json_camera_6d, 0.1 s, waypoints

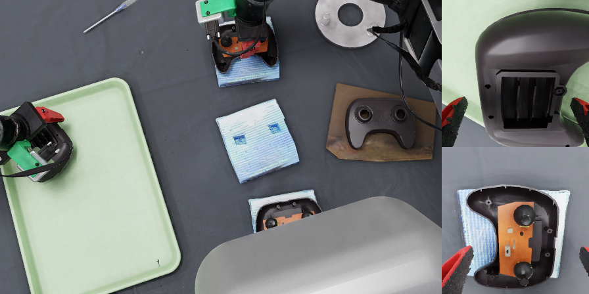R 40 -213 1000, -17 24 96, -15 -96 22, 87. L -326 -24 989, 26 2 97, -74 64 19, 87. Camera 1002, 0 -22 -98
{"right": {"position": [0.040, -0.213, 1.000], "rotation": [-0.974, 0.107, -0.199, -0.150, -0.965, 0.216], "gripper": 0.087}, "left": {"position": [-0.326, -0.024, 0.989], "rotation": [0.617, 0.767, -0.177, -0.745, 0.641, 0.185], "gripper": 0.087}}

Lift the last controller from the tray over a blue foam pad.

{"right": {"position": [0.043, -0.215, 0.998], "rotation": [-0.976, 0.097, -0.196, -0.139, -0.967, 0.212], "gripper": 0.088}, "left": {"position": [-0.326, -0.022, 0.991], "rotation": [0.614, 0.769, -0.181, -0.747, 0.639, 0.184], "gripper": 0.046}}
